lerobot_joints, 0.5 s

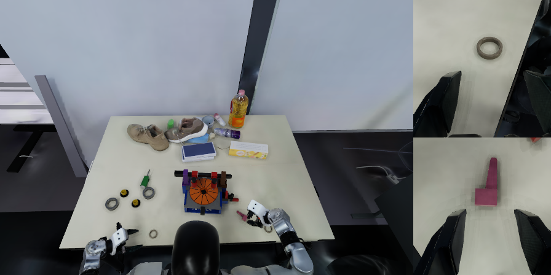R joints -41 -83 44 2 43 23 53, 283 -222 37, 24 50 -83, 89 -46 -2, 44. L joints 26 59 17 9 -36 -21 -73, 157 255 37, 45 -74 -49, -86 -51 -1, 59. Camera -84 -17 987, 66 2 -75, 7 -100 3
{"right_j1.pos": -41.4, "right_j2.pos": -82.6, "right_j3.pos": 43.7, "right_j4.pos": 2.4, "right_j5.pos": 43.3, "right_j6.pos": 23.4, "right_j7.pos": 52.6, "right_grip.pos": 51, "left_j1.pos": 26.1, "left_j2.pos": 58.5, "left_j3.pos": 17.3, "left_j4.pos": 9.1, "left_j5.pos": -36.1, "left_j6.pos": -20.7, "left_j7.pos": -73.4, "left_grip.pos": 69}

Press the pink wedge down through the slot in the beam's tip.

{"right_j1.pos": -44.4, "right_j2.pos": -75.9, "right_j3.pos": 46.8, "right_j4.pos": 1.0, "right_j5.pos": 40.4, "right_j6.pos": 32.5, "right_j7.pos": 46.8, "right_grip.pos": 52, "left_j1.pos": 26.1, "left_j2.pos": 58.5, "left_j3.pos": 17.3, "left_j4.pos": 9.1, "left_j5.pos": -36.1, "left_j6.pos": -20.7, "left_j7.pos": -73.4, "left_grip.pos": 67}
